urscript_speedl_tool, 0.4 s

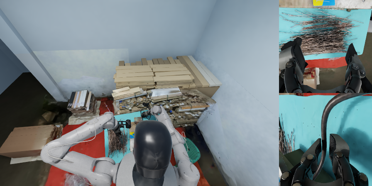R 43 1089 643, -66 73 17, 74 61 28, 15. L -145 923 373, 26 97 4, 15 0 -99, 76. Camera 1128, 1 74 67, 100 -2 0

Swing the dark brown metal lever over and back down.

speedl(in_tool([0.000, 0.002, -0.009, 0.01, -0.01, 0.01]), a=5) # right
rq_move(184) # right
speedl(in_tool([0.000, 0.000, 0.000, 0.00, 0.00, 0.00]), a=5) # left
rq_move(92) # left
